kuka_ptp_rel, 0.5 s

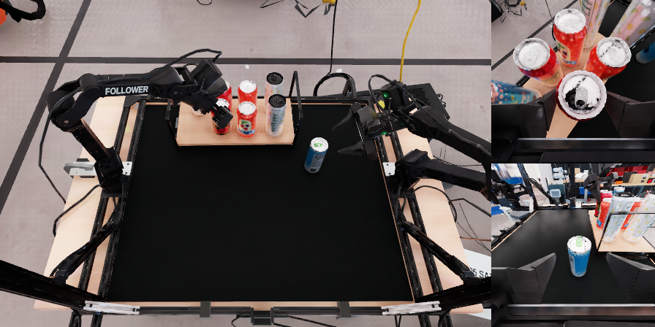R joints -54 39 23 -28 -51 -35, 80 -236 158, -8 90 -43, 100 8 -2, 79. L joints 27 87 66 -35 -7 -10, 193 120 154, 35 -44 -82, -78 -63 0, 66. Camera -482 38 963, 51 0 -86, 0 -100 0

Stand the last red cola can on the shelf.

L: PTP_REL {A1 -0.27, A2 0.44, A3 -2.96, A4 3.39, A5 -0.12, A6 -0.16}
L: GRIP(50.7)
